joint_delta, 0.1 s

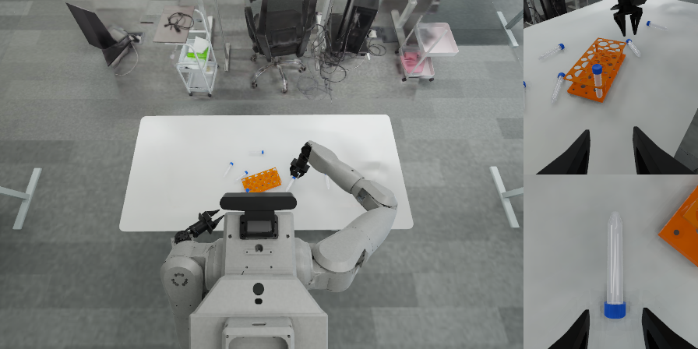R joints -46 -48 75 84 6 28 80, 473 -207 48, -41 24 -88, 52 86 0, 41. L joints -53 -1 22 -135 -3 3 66, 225 198 189, 60 -71 -37, -77 -64 0, 34. Camera 24 -8 1321, 34 0 -94, -1 -100 0

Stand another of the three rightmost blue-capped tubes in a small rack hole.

R500501499502501500498501 L500500500500500500500501
